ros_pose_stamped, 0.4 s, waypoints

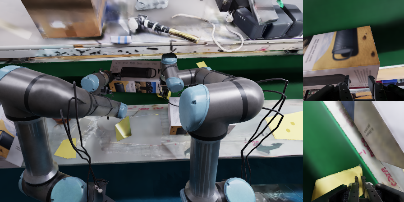R 572 -73 35, -1 0 -100, -87 49 1, 9. L 673 235 124, 76 -19 -61, 24 97 0, 44. Camera -96 10 972, 56 0 -83, 0 -100 0
right_pose: {position: {x: 0.5715, y: -0.0734, z: 0.0353}, orientation: {x: 0.504, y: -0.864, z: -0.003, w: 0.003}}
right_gripper: {position: 0.0086}
left_pose: {position: {x: 0.6726, y: 0.2349, z: 0.1240}, orientation: {x: 0.111, y: 0.892, z: -0.053, w: 0.436}}
left_gripper: {position: 0.0439}

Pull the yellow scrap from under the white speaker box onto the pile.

right_pose: {position: {x: 0.5631, y: -0.0627, z: 0.0378}, orientation: {x: 0.483, y: -0.875, z: -0.002, w: 0.003}}
right_gripper: {position: 0.0000}
left_pose: {position: {x: 0.6727, y: 0.2349, z: 0.1241}, orientation: {x: 0.110, y: 0.892, z: -0.053, w: 0.436}}
left_gripper: {position: 0.0437}
